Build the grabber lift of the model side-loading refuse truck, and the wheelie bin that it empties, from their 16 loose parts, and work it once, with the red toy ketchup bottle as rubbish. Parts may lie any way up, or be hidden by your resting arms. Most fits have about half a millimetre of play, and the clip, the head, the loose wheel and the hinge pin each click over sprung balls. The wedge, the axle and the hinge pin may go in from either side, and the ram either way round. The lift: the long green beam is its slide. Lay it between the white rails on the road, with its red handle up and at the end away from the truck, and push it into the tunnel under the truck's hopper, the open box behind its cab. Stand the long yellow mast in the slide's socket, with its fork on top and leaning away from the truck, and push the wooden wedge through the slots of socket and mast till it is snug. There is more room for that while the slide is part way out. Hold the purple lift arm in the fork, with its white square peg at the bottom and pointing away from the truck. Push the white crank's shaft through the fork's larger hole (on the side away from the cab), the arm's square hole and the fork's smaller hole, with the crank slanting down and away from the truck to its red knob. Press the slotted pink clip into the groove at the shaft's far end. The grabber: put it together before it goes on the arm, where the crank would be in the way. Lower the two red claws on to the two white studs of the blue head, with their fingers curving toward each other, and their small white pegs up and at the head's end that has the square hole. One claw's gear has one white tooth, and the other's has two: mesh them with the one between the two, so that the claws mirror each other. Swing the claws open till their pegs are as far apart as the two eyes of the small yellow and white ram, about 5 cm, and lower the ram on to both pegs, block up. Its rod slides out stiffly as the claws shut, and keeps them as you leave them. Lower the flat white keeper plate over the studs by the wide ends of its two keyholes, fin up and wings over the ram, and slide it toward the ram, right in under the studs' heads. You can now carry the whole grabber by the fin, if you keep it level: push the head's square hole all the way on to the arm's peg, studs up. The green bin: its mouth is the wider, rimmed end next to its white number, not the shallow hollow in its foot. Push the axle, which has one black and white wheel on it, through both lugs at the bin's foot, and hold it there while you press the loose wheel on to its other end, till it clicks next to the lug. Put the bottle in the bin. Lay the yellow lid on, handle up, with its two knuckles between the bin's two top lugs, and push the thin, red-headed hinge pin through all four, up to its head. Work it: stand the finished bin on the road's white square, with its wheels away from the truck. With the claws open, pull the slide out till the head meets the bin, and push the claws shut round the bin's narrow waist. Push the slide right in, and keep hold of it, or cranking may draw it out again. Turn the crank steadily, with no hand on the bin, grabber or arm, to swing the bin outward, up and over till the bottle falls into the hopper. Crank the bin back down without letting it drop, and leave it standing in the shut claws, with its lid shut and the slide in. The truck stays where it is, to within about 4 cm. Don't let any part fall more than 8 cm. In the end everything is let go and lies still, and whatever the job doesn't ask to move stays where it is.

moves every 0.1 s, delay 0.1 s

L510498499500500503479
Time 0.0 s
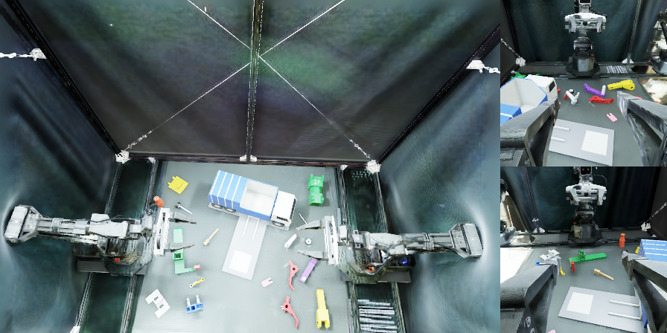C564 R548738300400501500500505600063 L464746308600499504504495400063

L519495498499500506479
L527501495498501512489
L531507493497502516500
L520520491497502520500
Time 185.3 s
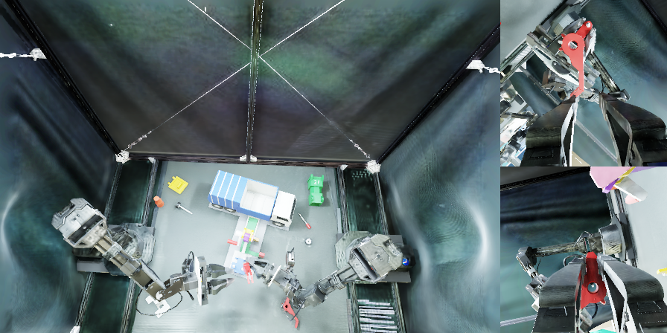C564 R509771293418503557491598481011 L497756274592531523502437578023

R496493498 L502495499
R497494499 L502496499
R498496500 L501497499
R499498500
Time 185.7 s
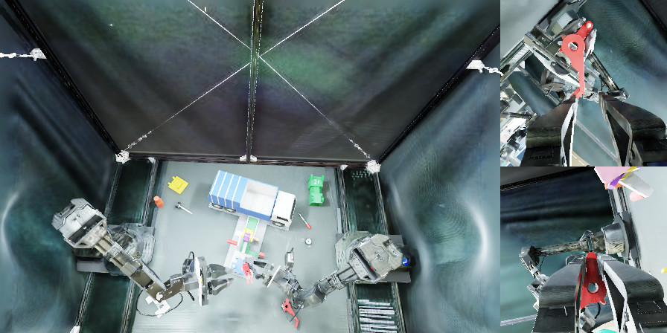C564 R508770293418502557490598481011 L497755274592530524501436577023

hold
hold
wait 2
L503502499500497501500
L506503498501494501500
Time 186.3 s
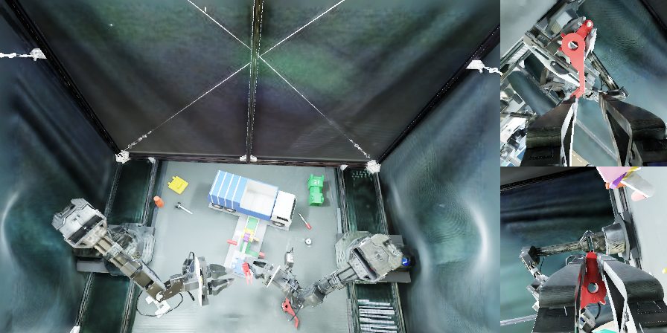C564 R508770293418502557490598482011 L498755273592530526500436577023

L508504498501492501500
L508504498501491501500
L505503500501494501500
hold
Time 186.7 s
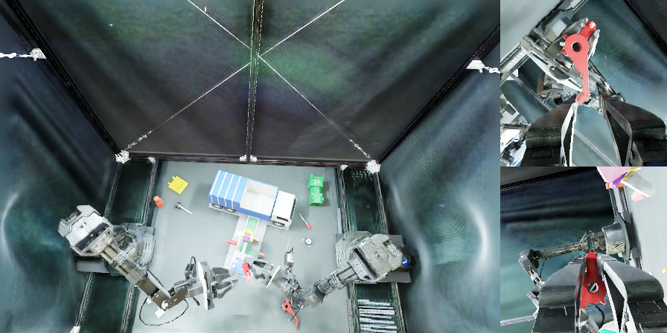C564 R508770293418502557490598482011 L501757272589531533494434575023

L507502504
L512503506
L515504508
L510502508
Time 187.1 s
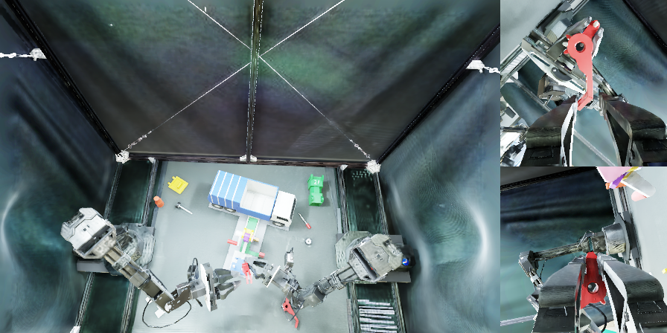C564 R508770293418502557490598482011 L504758273589531534495434575023

L509502507
L508501506
L509502507
L509500507
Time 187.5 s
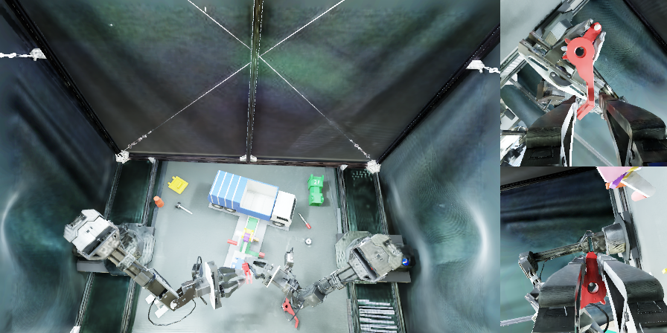C564 R508770293418502557490598482011 L506759274589531534495434575023

L508500507
L508501507
L506501506
L504500505
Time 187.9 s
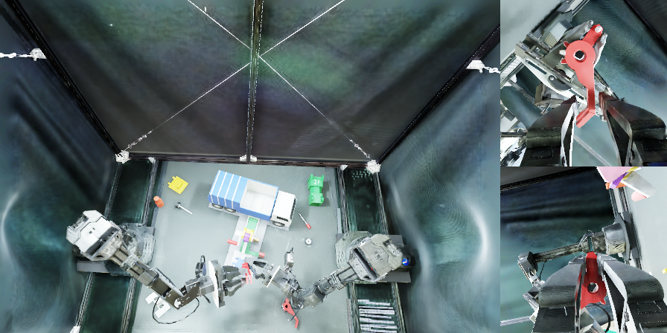C564 R508770293418502557490598482011 L509759275589531534495434575023

L502499504
L501499504
L501499504
L501499504
L501499503
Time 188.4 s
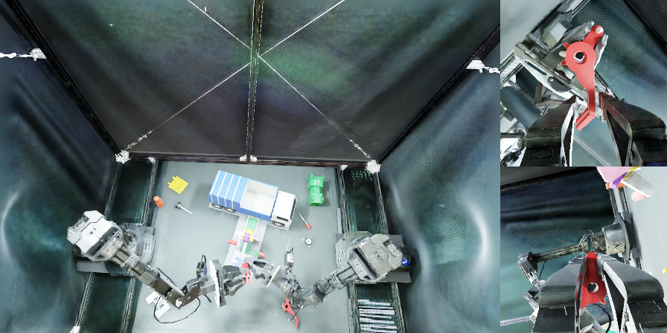C564 R508770293418502557490598482011 L509759275589531534495434575023

L500499502
hold
L500499500500500500477
L500499501500500500477
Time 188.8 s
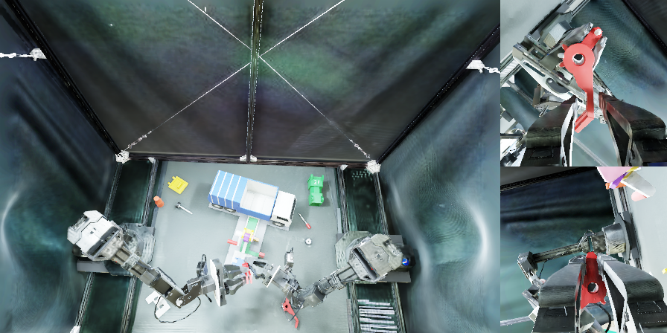C564 R508770293418502557490598482011 L509759276589531534494434575010

L500499501500500500491
L500499500500500500494
L500499500500500500494
L499499500500500500494
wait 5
R500500500499500500522
R500500500499500500522
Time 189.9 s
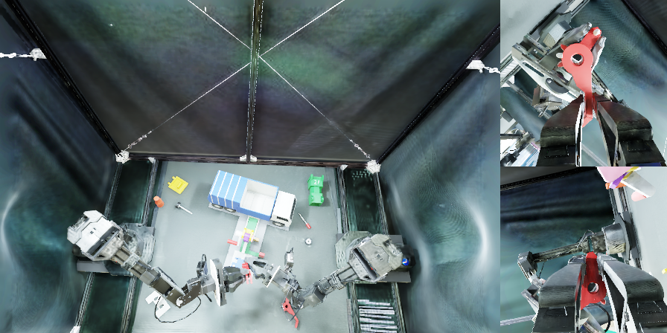C564 R508769293418502557490598482015 L509759276589531534494434575007

R500501501500500500516
hold
hold
R500502500
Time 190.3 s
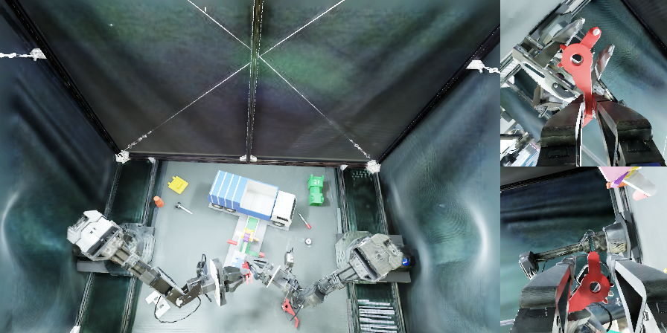C564 R508769293418502557489598481031 L509759276589531534494434575007

hold
R506502495
R512502491
R522501485
R529500480
R528501482502493495500
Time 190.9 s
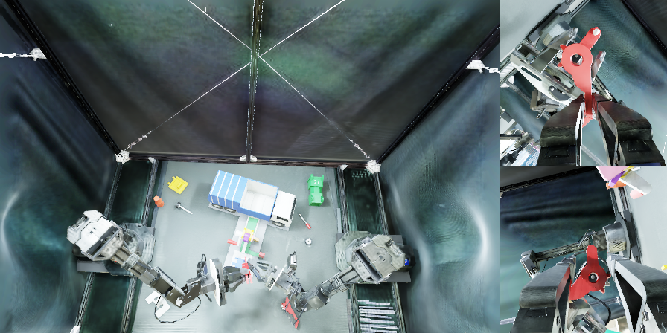C564 R514769288417502556489598481031 L509759276589531534494434575007

R524502488503487490500
R519504495505484487500
R517504497505482487500
R517506498506481486500 L501505500500503501494
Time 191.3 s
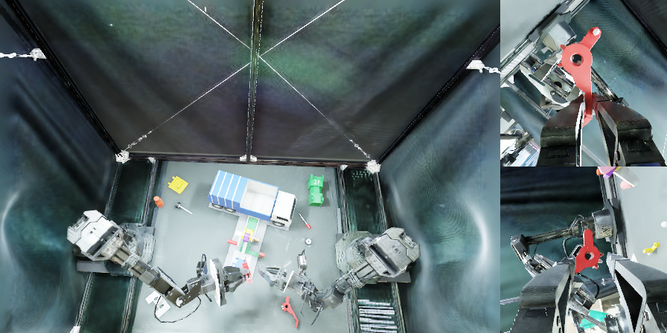C564 R519768285410510542503599483031 L509759276589531534494434575007

R518508502506482486500 L501509499500506502494
R519508504507482487500 L500515500499513505494
R519509504508481487500 L500518502497517506494
R519510505509481487500 L500520503496520508494
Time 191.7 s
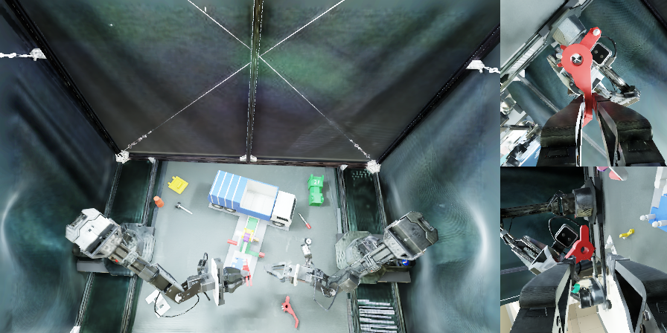C564 R525769286405522522521597492031 L509762274592534521507436577007

R520511507510482487500 L500521502496520509494
R521512508512483488500 L499522501497520511494
R521513509513483489500 L498523500497519513494
R521513509514483489500 L497523501498518515494
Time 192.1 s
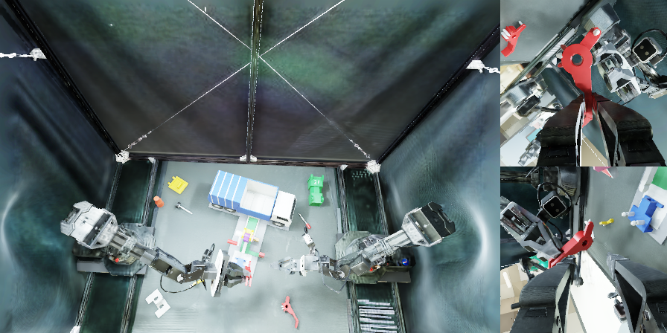C564 R531769288406533505533594509031 L509767274589545496532442575007

R520514509515484489500 L497524501498518516494
R520514509515485488500 L499521501499516516494
R519514510516485488500 L500518501500516516494
R519514510516486488500 L501520500502515518494
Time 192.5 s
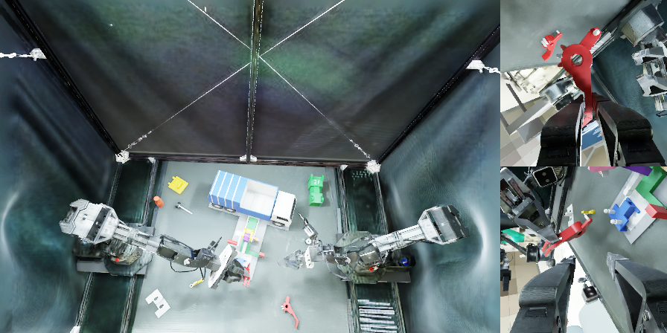C564 R538771292411545493540585534031 L508774274575562476560453564007

R518515511516487488500 L501523500503514519494
R517515510515487487500 L501522501506513519494
R516513509515487487500 L500521501506513519494
R514509509515487487500 L500520501508512519494
